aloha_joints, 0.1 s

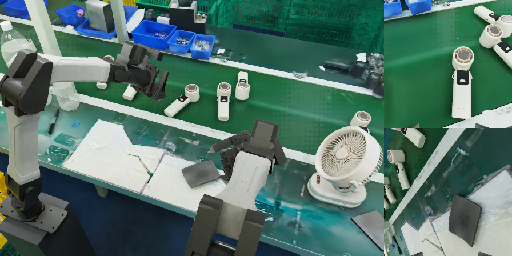R joints -1 64 40 -29 -27 49, 259 -179 124, 54 44 -71, -44 -58 -69, 74. L joints -17 112 82 -9 0 0, 499 124 104, 74 -23 -63, -29 -96 1, 74. Camera -269 -307 811, 66 25 -71, 35 -94 0
[-0.302, 1.961, 1.438, -0.165, 0.002, -0.008, 1.00, -0.025, 1.122, 0.701, -0.506, -0.470, 0.853, 0.99]

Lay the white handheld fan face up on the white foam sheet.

[-0.335, 2.135, 1.575, -0.083, 0.028, 0.017, 1.00, -0.023, 1.113, 0.623, -0.397, -0.565, 1.005, 0.99]
